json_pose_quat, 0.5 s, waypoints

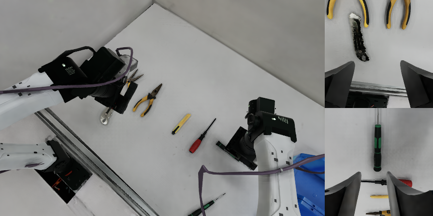R 409 -113 66, 2 -13 -99, -100 1 -2, 44. L 268 275 138, 40 7 -91, 15 -99 -1, 78. Camera 155 -24 759, 28 24 -93, 63 -77 -1
{"right": {"position": [0.409, -0.113, 0.066], "rotation": [0.040, 0.703, -0.708, 0.055], "gripper": 0.044}, "left": {"position": [0.268, 0.275, 0.138], "rotation": [0.022, -0.975, -0.070, -0.208], "gripper": 0.078}}

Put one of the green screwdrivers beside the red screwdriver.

{"right": {"position": [0.403, -0.120, 0.054], "rotation": [0.065, 0.700, -0.709, 0.057], "gripper": 0.043}, "left": {"rotation": [0.022, -0.976, -0.070, -0.207]}}
